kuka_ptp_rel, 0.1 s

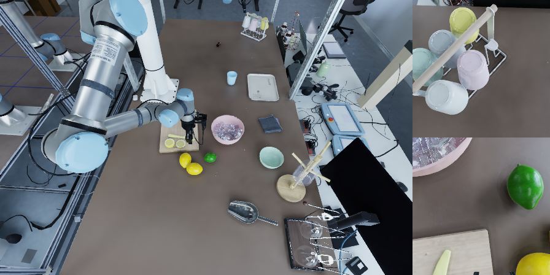R joints 34 -111 125 -70 108 62, 291 -518 102, 3 -13 -99, 0 -99 13, 36. L joints -90 -101 -80 -108 -129 -17, 637 824 256, 25 9 -97, 7 -100 -7, 88. Camera 421 -1127 1002, -4 57 -82, 100 7 0

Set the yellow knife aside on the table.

R: PTP_REL {A1 -3.74, A2 -1.41, A3 0.95, A4 1.95, A5 -1.77, A6 3.58}
R: GRIP(35.8)
